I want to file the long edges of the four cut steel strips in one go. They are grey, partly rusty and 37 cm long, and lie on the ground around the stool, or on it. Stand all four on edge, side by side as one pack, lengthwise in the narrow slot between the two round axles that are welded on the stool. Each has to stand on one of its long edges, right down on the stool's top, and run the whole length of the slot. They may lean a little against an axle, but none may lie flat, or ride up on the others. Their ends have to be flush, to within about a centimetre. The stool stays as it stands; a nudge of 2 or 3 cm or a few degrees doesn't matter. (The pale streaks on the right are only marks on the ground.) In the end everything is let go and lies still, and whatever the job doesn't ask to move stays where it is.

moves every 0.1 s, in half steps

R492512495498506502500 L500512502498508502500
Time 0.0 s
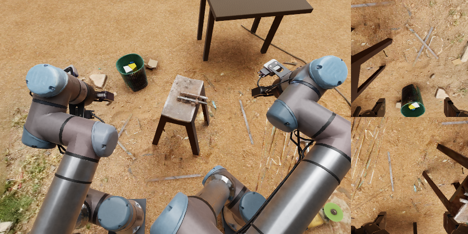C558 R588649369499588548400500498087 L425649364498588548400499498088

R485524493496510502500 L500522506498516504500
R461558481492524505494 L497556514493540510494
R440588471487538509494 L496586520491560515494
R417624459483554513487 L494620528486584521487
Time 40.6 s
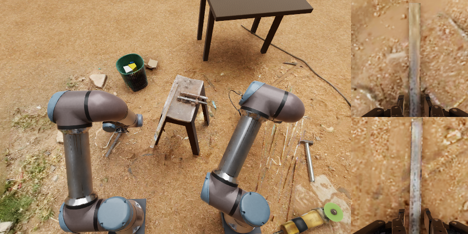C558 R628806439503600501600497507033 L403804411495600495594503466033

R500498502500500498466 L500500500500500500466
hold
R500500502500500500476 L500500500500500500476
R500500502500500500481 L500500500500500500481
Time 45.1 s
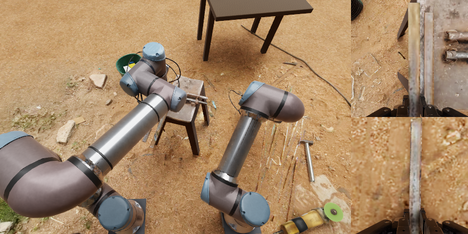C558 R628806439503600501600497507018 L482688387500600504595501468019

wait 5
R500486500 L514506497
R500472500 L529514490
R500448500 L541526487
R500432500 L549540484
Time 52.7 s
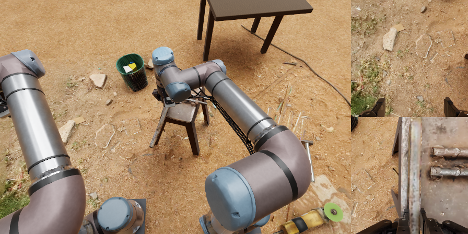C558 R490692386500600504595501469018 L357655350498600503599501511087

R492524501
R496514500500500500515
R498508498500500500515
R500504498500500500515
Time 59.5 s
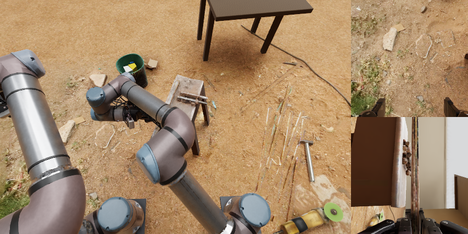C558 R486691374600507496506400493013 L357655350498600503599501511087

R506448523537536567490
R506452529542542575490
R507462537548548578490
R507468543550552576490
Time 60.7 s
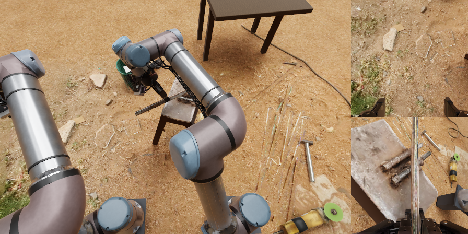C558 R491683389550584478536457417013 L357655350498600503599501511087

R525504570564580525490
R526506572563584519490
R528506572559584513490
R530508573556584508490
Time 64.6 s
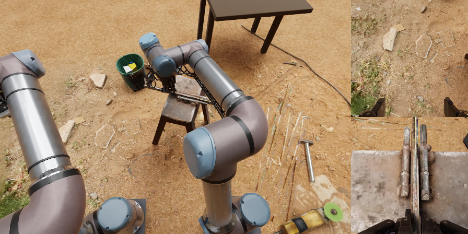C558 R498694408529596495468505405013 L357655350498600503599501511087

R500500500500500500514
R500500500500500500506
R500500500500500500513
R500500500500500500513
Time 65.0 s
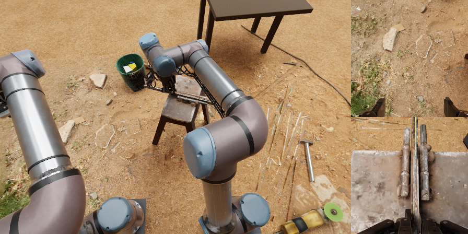C558 R498694408529596495468505405018 L357655350498600503599501511087

R500482500500500500513
R498464498
R496430498502500500512
R494402498502500500508
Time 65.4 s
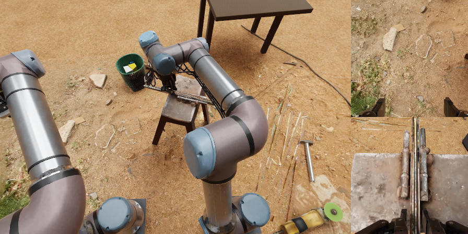C558 R498692408529595495468504405026 L357655350498600503599501511087

R484362497502500500520
R476334498502500500520
R474326498500500500526
R472330498500500500522
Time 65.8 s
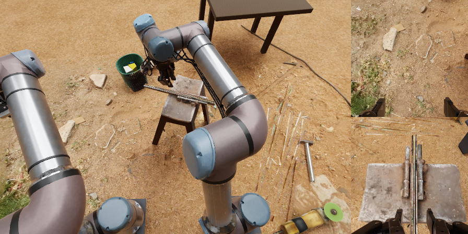C558 R496675408529596495468505405040 L357655350498600503599501511087

R476364498500498500519
R480392498500498500513
R486432497500500500508
R490460499
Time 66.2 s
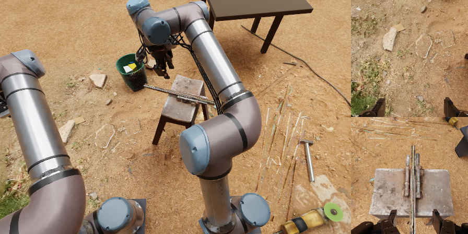C558 R494659408529596495469505405057 L357655350498600503599501511087

R494480500
R496490500
R496496500
hold
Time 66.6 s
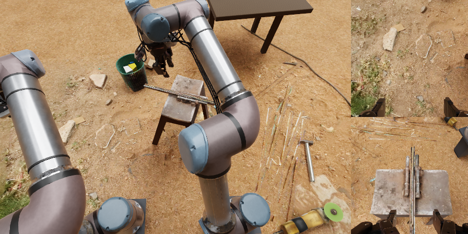C558 R494657408529596495468505405059 L357655350498600503599501511087

hold
hold
hold
hold
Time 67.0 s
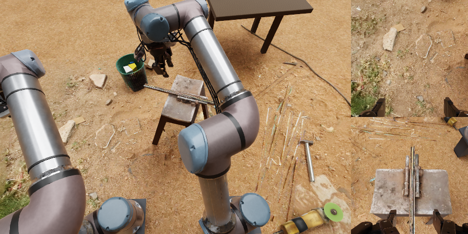C558 R493656408529596495468505405059 L357655350498600503599501511087

hold
hold
hold
hold
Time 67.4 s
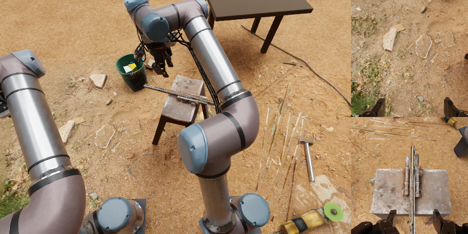C558 R493656408529596495468505405059 L357655350498600503599501511087

hold
hold
hold
hold
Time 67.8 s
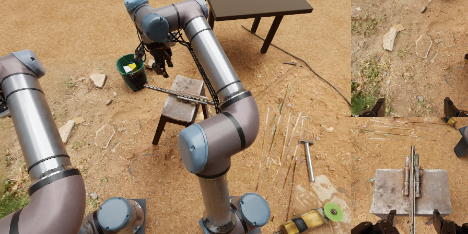C558 R493657408529596495468505405059 L357655350498600503599501511087

hold
hold
hold
hold
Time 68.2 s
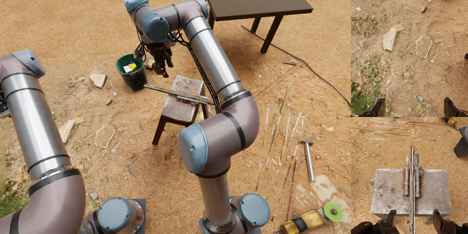C558 R493657408529596495468505405059 L357655350498600503599501511087

done
